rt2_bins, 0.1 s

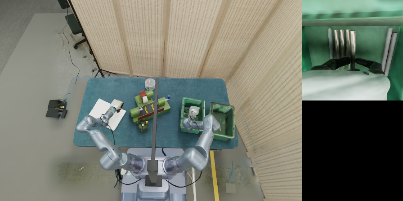R 453 -316 48, -16 2 -99, 98 -12 -16, 9, tips 1 107 99, -20 120 130, -26 79 87, -42 75 79, -59 69 78. L 481 310 80, -1 -9 -100, 90 -43 3, 22, tips 2 93 115, 21 117 144, 30 69 105, 44 68 91, 58 62 77. Camera -152 -7 1407, 48 3 -88, 3 -100 -2

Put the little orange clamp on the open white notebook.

0 128 128 125 128 128 128 255 128 128 128 128 128 128 128 128 128 128 128 128 128 128 128 127 132 124 131 127 128 255 128 128 128 128 128 128 128 128 128 128 128 128 128 128 128
